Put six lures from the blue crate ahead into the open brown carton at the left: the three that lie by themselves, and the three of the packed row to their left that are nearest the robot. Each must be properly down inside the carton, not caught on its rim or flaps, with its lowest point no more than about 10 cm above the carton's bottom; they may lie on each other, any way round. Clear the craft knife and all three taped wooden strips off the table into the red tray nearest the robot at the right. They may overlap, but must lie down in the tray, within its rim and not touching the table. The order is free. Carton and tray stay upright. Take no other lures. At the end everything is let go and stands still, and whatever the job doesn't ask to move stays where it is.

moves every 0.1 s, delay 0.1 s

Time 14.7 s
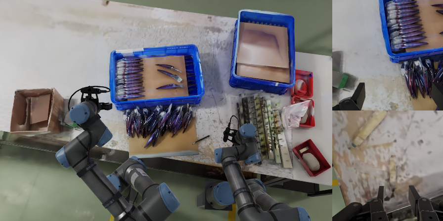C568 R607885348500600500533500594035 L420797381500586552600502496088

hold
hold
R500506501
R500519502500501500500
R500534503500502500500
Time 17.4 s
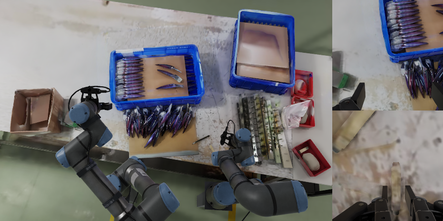C568 R607905347500600500536500593026 L420797381500586552600502496088

R500503500
R500503500
R500503500
hold
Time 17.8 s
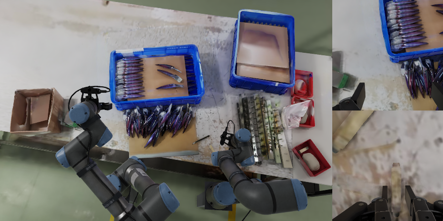C568 R607906347500600500536500593026 L420797381500586552600502496088

hold
hold
hold
R500500500500500500475
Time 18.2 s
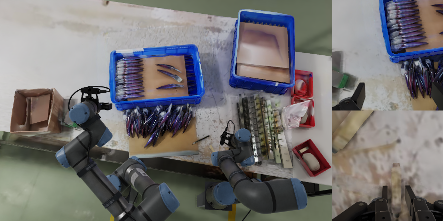C568 R607906348500600500536500593026 L420797381500586552600502496088

R500500500500500500475
R500500500500500500476
R500500500500500500488
R500500500500500500488
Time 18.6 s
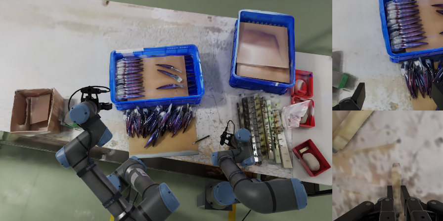C568 R607906347500600500536500593013 L420797381500586552600502496088

R500500500500500500488
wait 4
R500498500
R500496500
R500491500
R500488501
R500486501
R500487501
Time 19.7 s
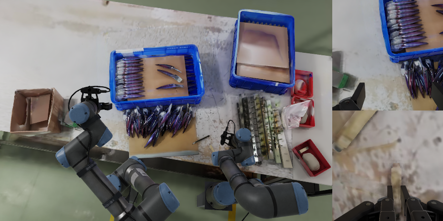C568 R607903347500600499536501593013 L420797381500586552600502496088

R500486501
R500486501
R500486501
R500486501
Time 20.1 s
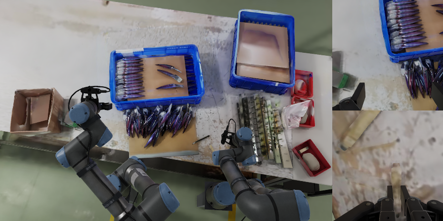C568 R607898347500600499536501593013 L420797381500586552600502496088

R500491502
R500496502
hold
hold
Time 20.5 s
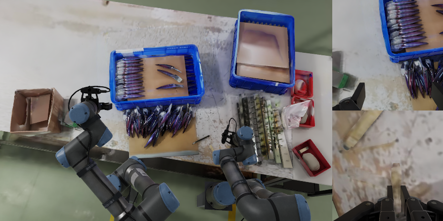C568 R607896347500600499536501593013 L420797381500586552600502496088

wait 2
R502498503501502500490
R508495508501508500490
R518490515500518500490
R529486523500527500490
R541484528500535500490
